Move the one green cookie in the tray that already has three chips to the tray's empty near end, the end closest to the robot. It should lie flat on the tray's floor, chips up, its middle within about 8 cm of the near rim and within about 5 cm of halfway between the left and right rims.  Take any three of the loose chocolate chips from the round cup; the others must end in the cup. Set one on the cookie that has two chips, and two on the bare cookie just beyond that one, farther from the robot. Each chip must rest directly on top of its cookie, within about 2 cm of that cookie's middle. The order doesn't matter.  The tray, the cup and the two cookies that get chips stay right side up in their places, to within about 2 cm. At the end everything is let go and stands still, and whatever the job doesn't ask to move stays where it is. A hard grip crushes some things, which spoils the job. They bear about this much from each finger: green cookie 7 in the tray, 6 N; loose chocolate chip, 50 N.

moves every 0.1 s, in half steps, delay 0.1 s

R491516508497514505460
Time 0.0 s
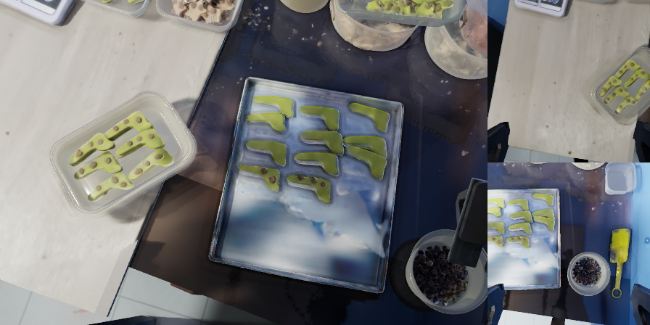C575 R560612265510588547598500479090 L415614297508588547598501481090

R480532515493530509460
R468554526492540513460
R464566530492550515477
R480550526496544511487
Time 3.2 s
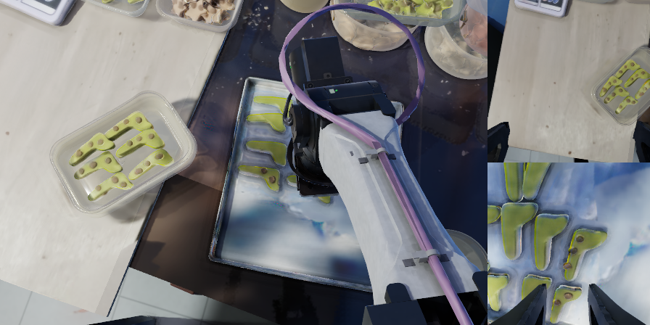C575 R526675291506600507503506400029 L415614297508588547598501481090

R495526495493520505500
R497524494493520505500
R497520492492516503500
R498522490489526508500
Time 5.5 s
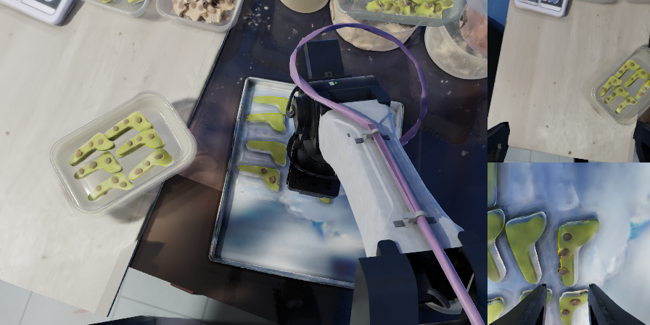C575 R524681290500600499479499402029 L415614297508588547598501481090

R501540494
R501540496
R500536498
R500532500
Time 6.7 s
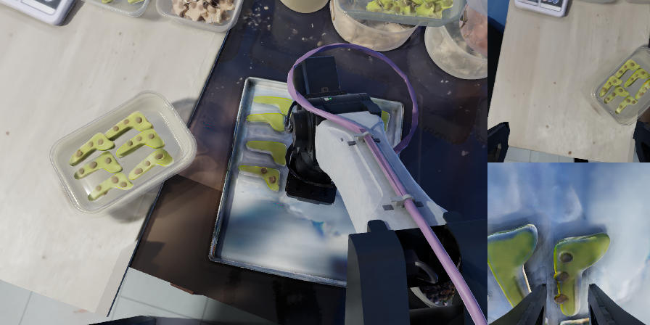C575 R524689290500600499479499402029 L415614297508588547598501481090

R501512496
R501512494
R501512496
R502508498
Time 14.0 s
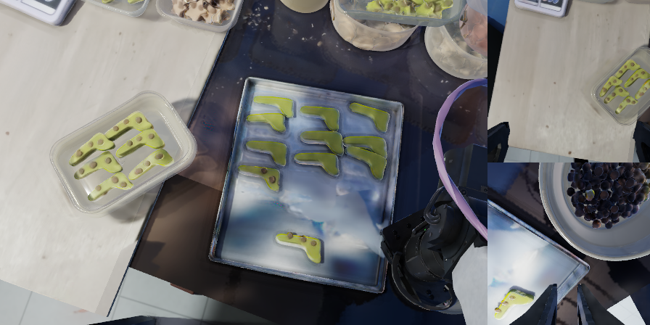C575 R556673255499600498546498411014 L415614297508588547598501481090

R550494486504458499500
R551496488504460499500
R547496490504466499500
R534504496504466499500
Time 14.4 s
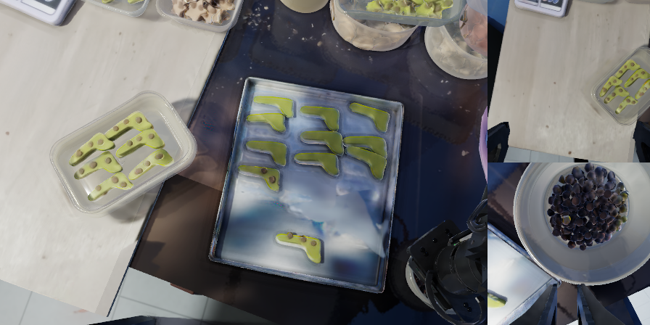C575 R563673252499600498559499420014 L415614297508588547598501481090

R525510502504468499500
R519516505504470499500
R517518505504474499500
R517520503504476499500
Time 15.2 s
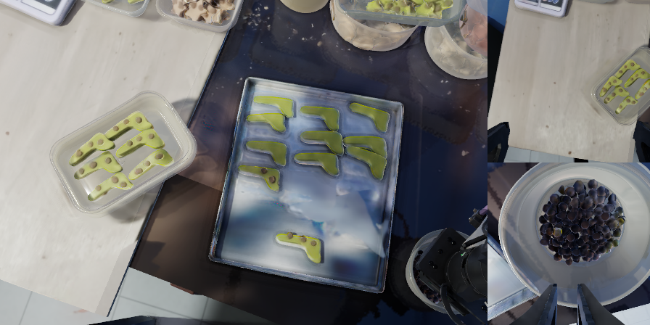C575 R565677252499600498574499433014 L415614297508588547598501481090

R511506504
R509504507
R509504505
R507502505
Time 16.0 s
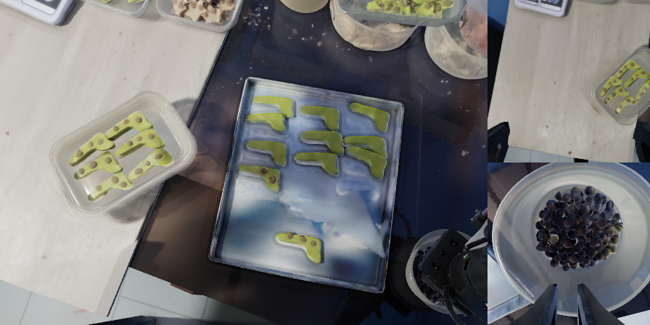C575 R567678252500600499574500433014 L415614297508588547598501481090

hold
hold
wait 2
R501514496
R501528492
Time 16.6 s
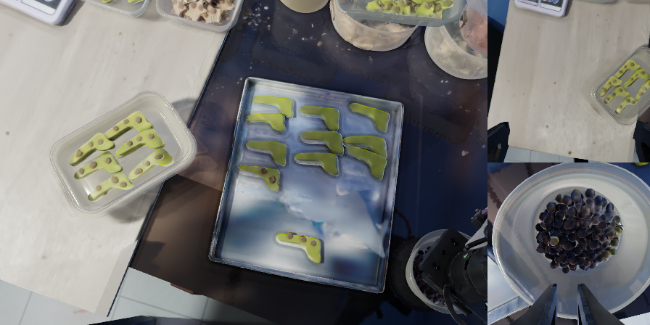C575 R567678252500600500575500433014 L415614297508588547598501481090

R503538491
R504534497
R505526507
R506520509
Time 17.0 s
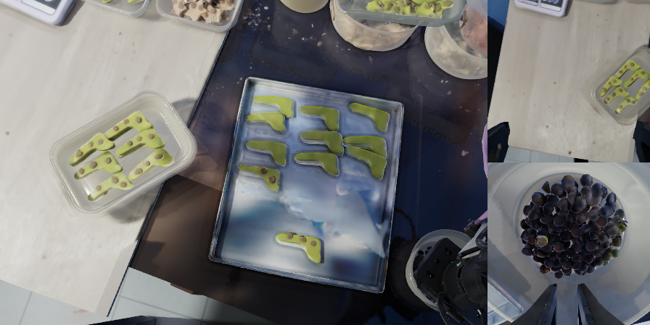C575 R567684250499600498574500433014 L415614297508588547598501481090

R504518510
R503518508
R503516508
R503514506
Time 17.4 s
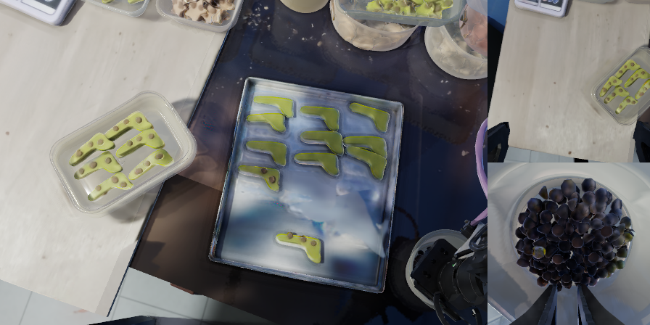C575 R567687250499600499574500433014 L415614297508588547598501481090

R503514506
R501508504
R501504504
R500504502
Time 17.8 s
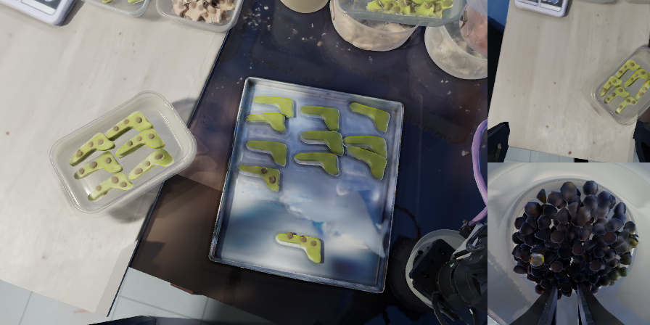C575 R567688250499600499575500433014 L415614297508588547598501481090

R500504502
R500504502
R500504502
R500504502
R500504502
R500504502500500500492
R500504502500500500492
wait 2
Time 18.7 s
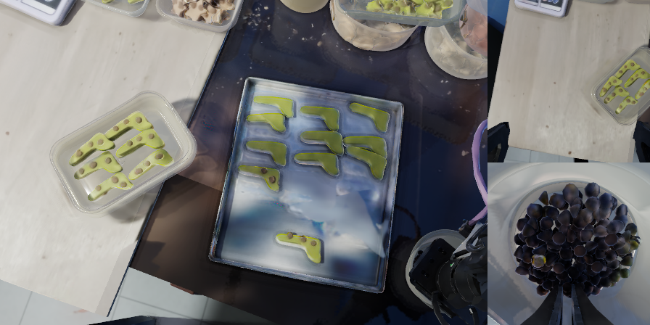C575 R567688250499600499575500433006 L415614297508588547598501481090

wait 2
R500500498498500500506
R500496498
R500474498
R500452500
R491416508500512498500
R483382519502526498500
R459398533502534498500
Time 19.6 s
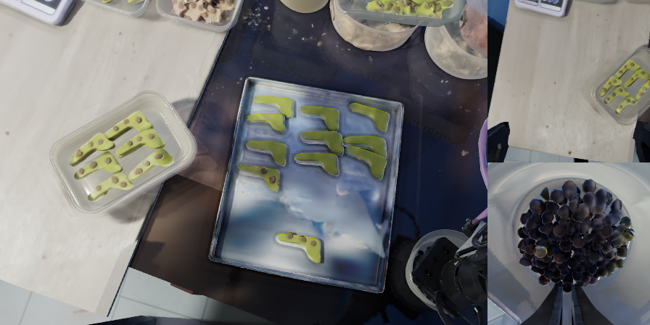C575 R567681252499600500572500431006 L415614297508588547598501481090

R433432537498536500500
R420470530494536503500
R422482531494540503500
R428486542496542501500
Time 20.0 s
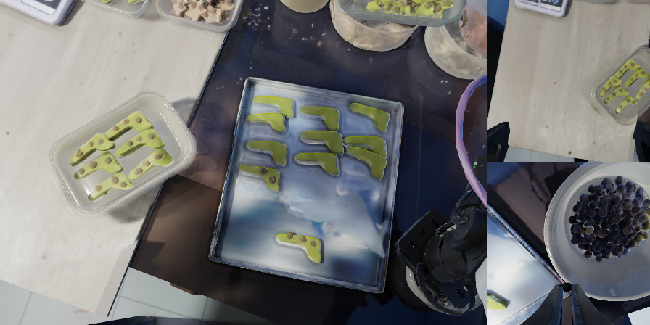C575 R556675258499600500563500423006 L415614297508588547598501481090

R433486548498542500500
R431488550500542498500
R429488550500544498500
R432488552502542498500
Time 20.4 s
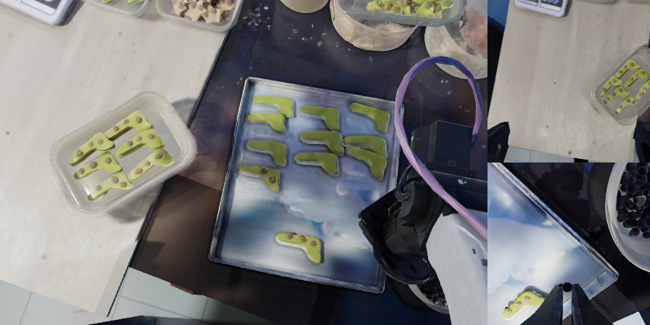C575 R545676266499600499551499414006 L415614297508588547598501481090

R430488554502542498500
R430488554502544498500
R432486554502542498500
R430488552502542498500
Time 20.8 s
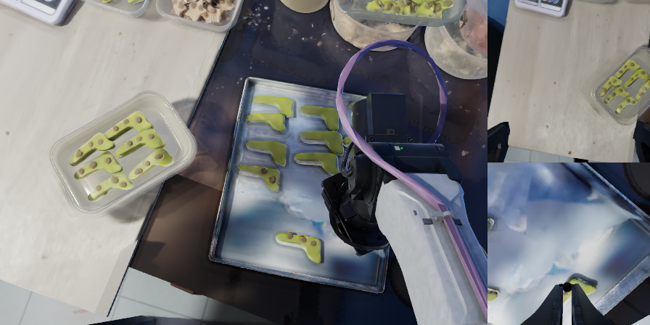C575 R533677275499600499537499407006 L415614297508588547598501481090

R429488548500542498500
R430488544500540498500
R430488544498540498500
R430488542498540498500
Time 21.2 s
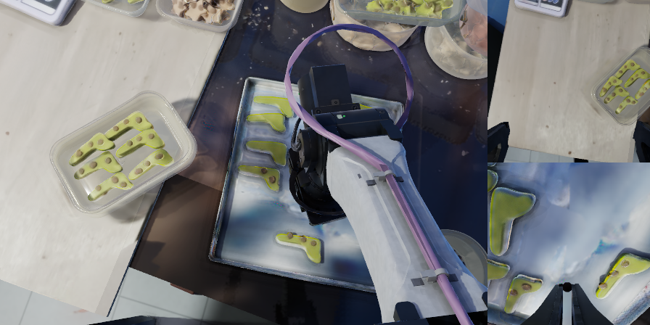C575 R522678283499600500522500402006 L415614297508588547598501481090

R430490542498540498500
R433498535498538498500
R442502528496536499500
R451504522495532497500
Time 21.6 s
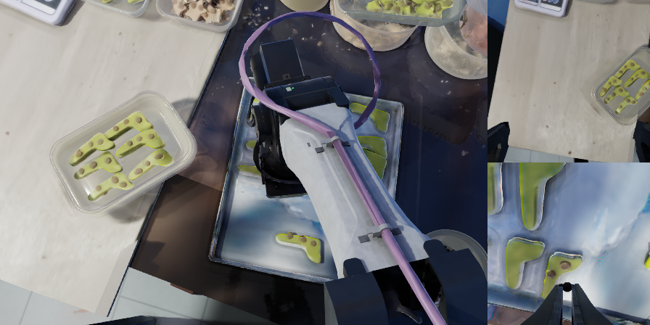C575 R511680291498600501507501400006 L415614297508588547598501481090

R460502517495528497500
R469496509495522497500
R480500501495522497500
R488502498497522496500
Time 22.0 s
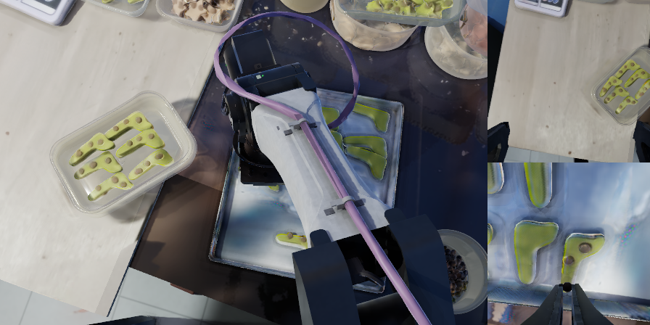C575 R506682295498600500496500400006 L415614297508588547598501481090

R491506495497520496500
R491508497498520498500
R489510498498518498500
R491508497498514498500
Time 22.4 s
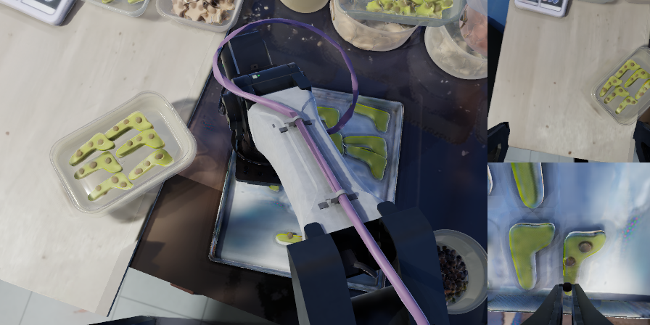C575 R506684295498600500487500401006 L415614297508588547598501481090

R491508495497510496500
R493508495499506496500
R493504493
R495502493
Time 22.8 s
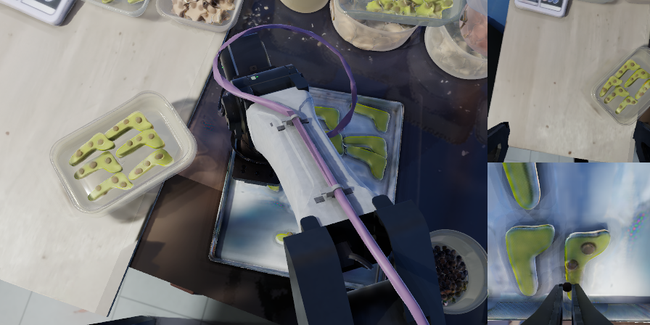C575 R505686295498600500483500401006 L415614297508588547598501481090

R495498493
R495498493
R496498490
R496498490
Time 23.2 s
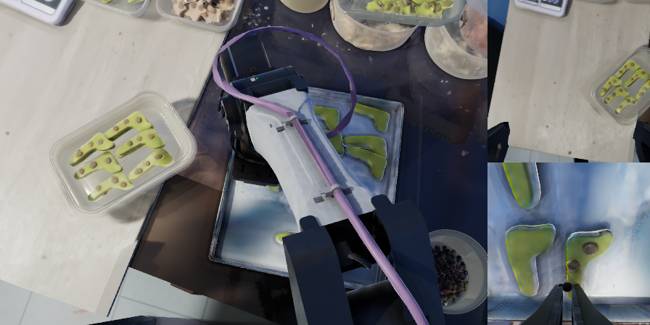C575 R505686296498600501483500401006 L415614297508588547598501481090

R498498490
R503498491
R505498493
R505498495
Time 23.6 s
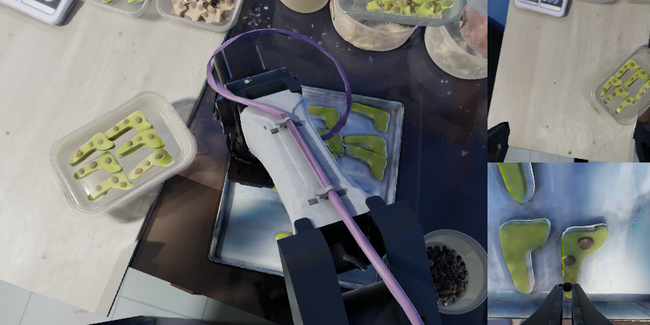C575 R504686295499600500483500402006 L415614297508588547598501481090

R504498497
hold
hold
hold
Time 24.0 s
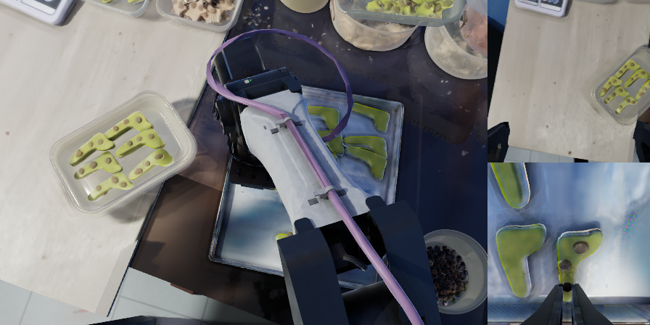C575 R505686294500600499482499402006 L415614297508588547598501481090

R498498502
R498498502
hold
R498498502
R498498502
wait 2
R498498502
R498498502
R498498502
hold
R490502504
R487506504
R487506504
R490514502
R496518503
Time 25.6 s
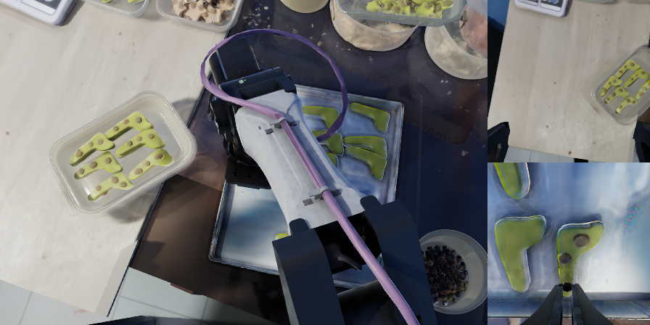C575 R503686294500600499483499401006 L415614297508588547598501481090

R498520502
R499522504
R498522502
R500520500
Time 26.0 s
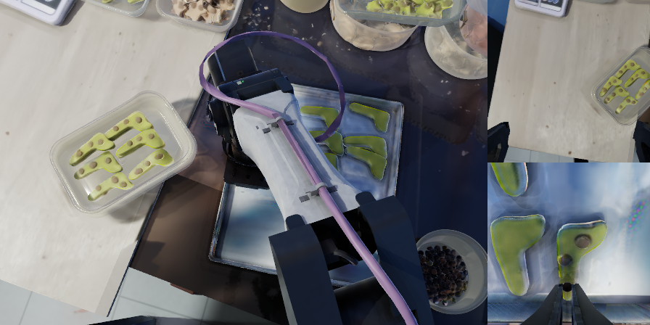C575 R503688295500600499483499401006 L415614297508588547598501481090

R500516498
R501514496
R501514494
R501514494
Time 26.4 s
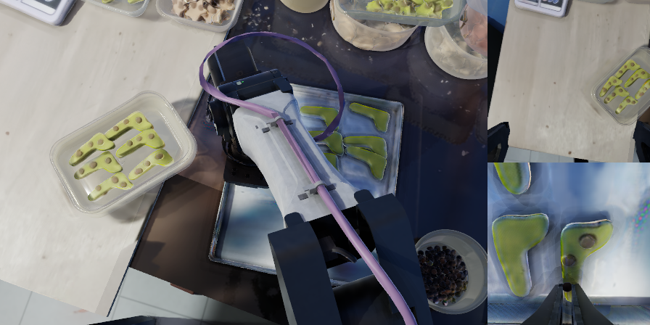C575 R503688295500600500483500401006 L415614297508588547598501481090

R501514494
R501512494
R501508496
R500504498
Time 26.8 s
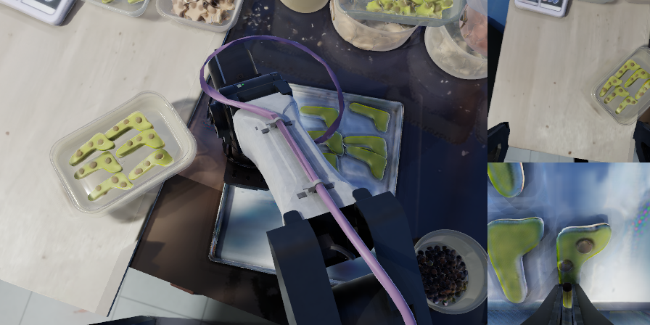C575 R503690294500600499483499402006 L415614297508588547598501481090

hold
hold
hold
hold
R500500500498500500514
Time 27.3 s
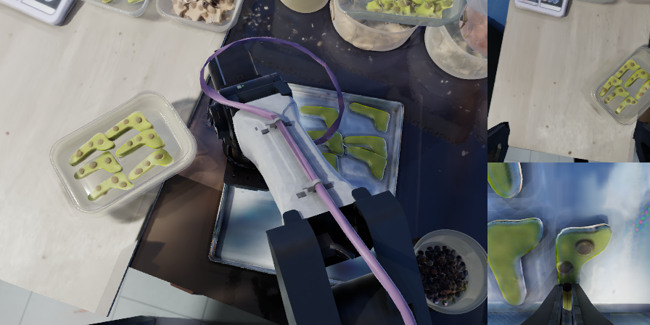C575 R503690295500600500482500402006 L415614297508588547598501481090

R500500500498500500508
hold
hold
R500494502
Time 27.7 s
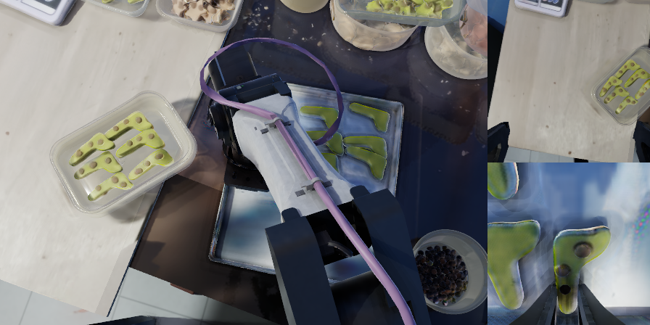C575 R503691294500600499482499402014 L415614297508588547598501481090

R500494502
R500494502
R500476502
R500456502
R515422491502504502500
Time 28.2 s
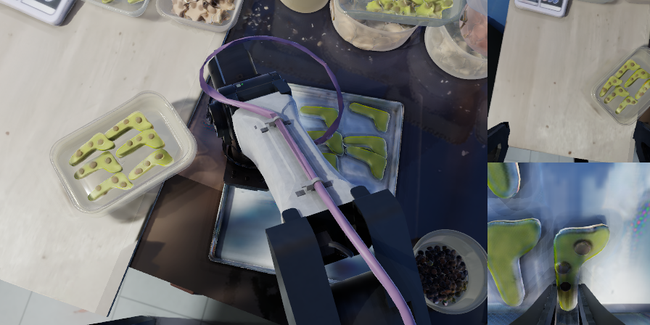C575 R503689295500600498482498402014 L415614297508588547598501481090

R531394481502508502500
R555402467504514501500
R574422459504520501500
R587458449502524500500
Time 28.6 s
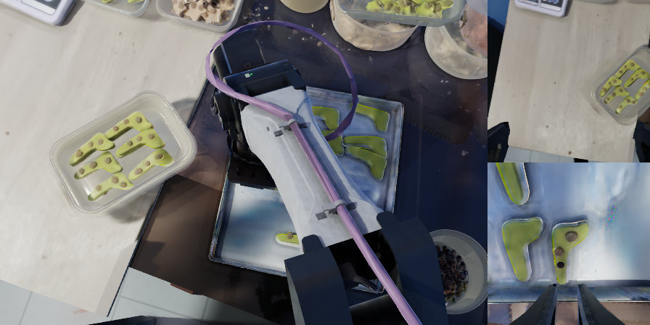C575 R508677292499600500478500402014 L415614297508588547598501481090

R562484457498518498500
R558490460500520500500
R561484466504522501500
R574480457506528501500
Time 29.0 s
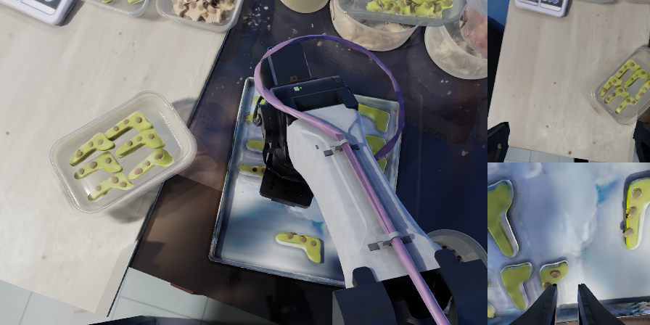C575 R518677283500600494469495405014 L415614297508588547598501481090

R559476478510522500500
R555480479512524500500
R559484474510526498500
R572488460508528501500
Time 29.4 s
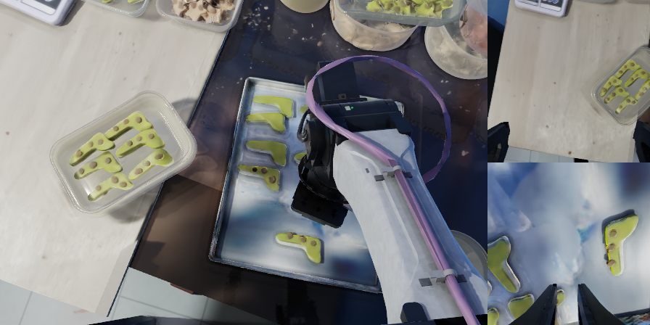C575 R528676278499600495458495409014 L415614297508588547598501481090

R559484476510522500500
R529486493510512500500
R507488505510504500500
R501492506508502501500
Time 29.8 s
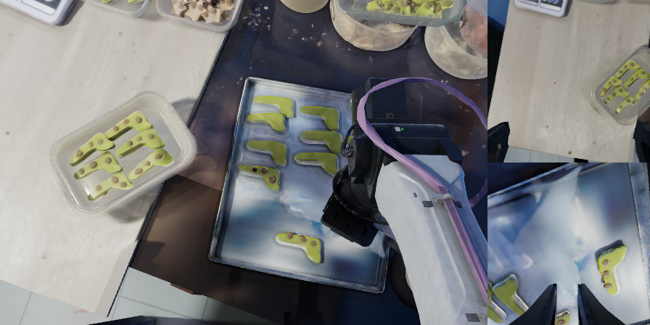C575 R535675274499600496449496414014 L415614297508588547598501481090

R501492504508502501500
R501492504508502501500
R500492502506502499500
R501494504
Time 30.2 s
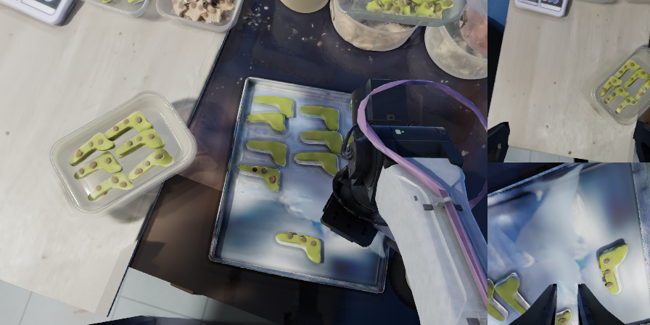C575 R535674274498600498449497414014 L415614297508588547598501481090

hold
hold
hold
hold
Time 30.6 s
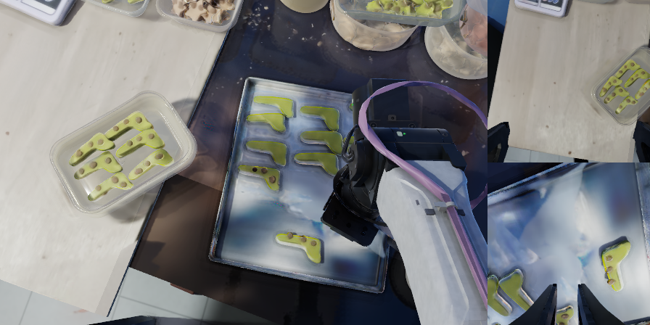C575 R535674275498600499449498414014 L415614297508588547598501481090

hold
R522500484500506500500
R542498471500510500500
R564496459500516500500
R576492457502516500500
R567494463502512498500
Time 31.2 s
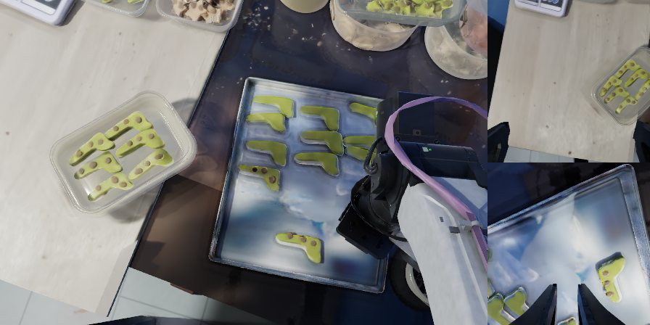C575 R544673269498600499440498420014 L415614297508588547598501481090

R564496461500508498500
R568496460500506498500
R566498461500506498500
R568496456500506498500
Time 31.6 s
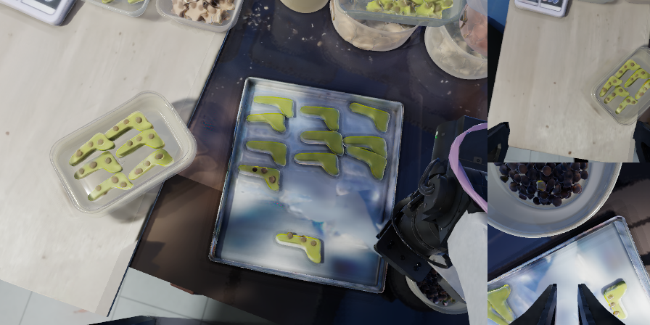C575 R555673263498600500433499426014 L415614297508588547598501481090

R570496456500504498500
R566496459498504498500
R562506459498504498500
R551512463496502499500
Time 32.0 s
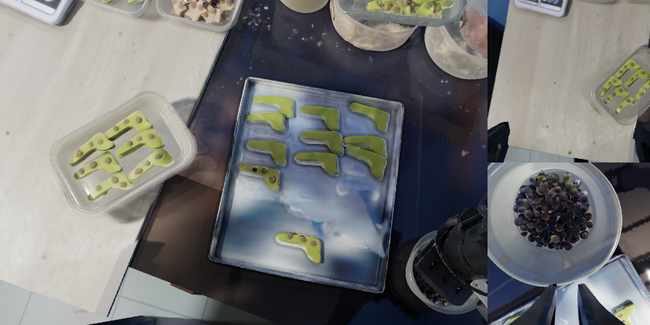C575 R565672257499600501427500431014 L415614297508588547598501481090

R545516466498500498500
R542514475498500498500
R532512483
R521518490498498498500
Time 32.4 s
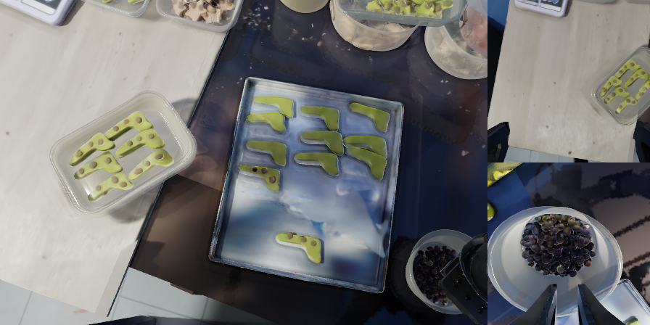C575 R571673252498600501425499434014 L415614297508588547598501481090

R513524494498500498500
R511528492496502499500
R511530492496504499500
R511530494496506499500
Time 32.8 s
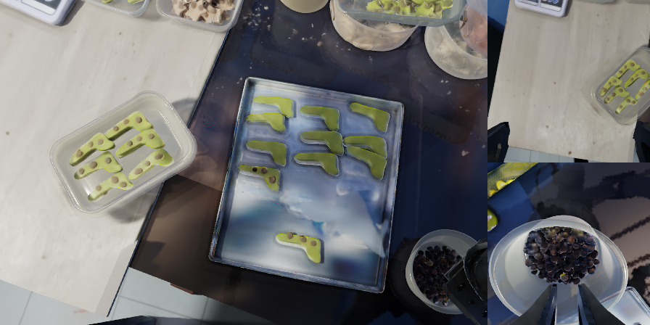C575 R572676251499600501424500435014 L415614297508588547598501481090

R511526494496504501500
R512524496
R510524496
R505522495
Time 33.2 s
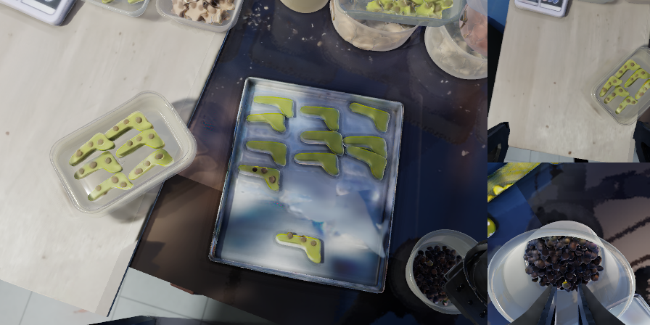C575 R573678251499600502423501436014 L415614297508588547598501481090

R503518493
R503514495
R505514495
R505512495
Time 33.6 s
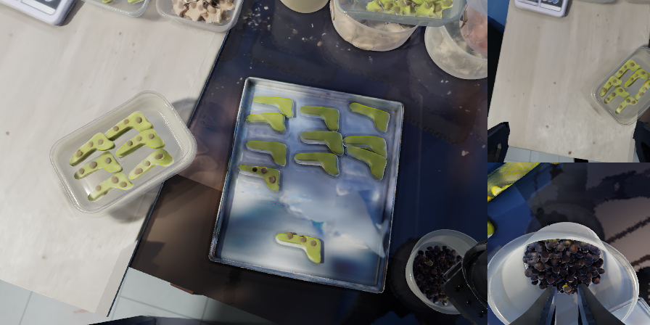C575 R573678251500600502423501436014 L415614297508588547598501481090

R503512493
R503510495
R504506497
R504502497
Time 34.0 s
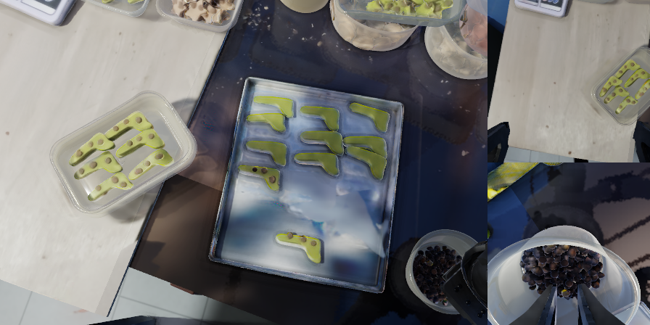C575 R573680251499600500423499436014 L415614297508588547598501481090

hold
hold
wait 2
R500514502
R500526502
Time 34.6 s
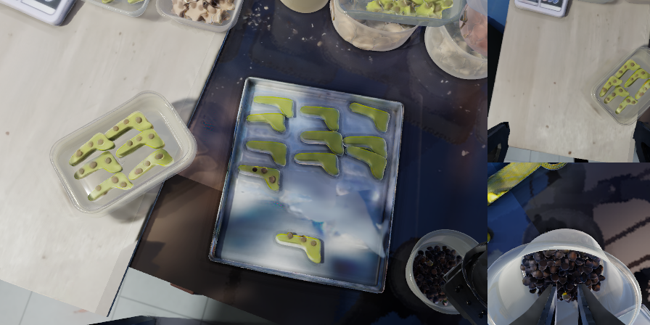C575 R574680251499600500423499437014 L415614297508588547598501481090

R500534502
R500532502
R503526506
R503522506
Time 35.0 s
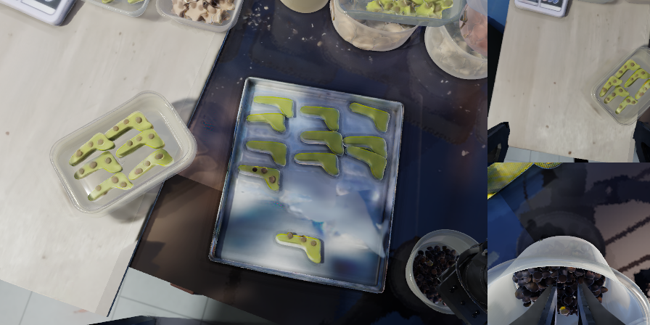C575 R574685251498600499423498437014 L415614297508588547598501481090

R503516504
R500516502
R500518502
R498520500500500498500
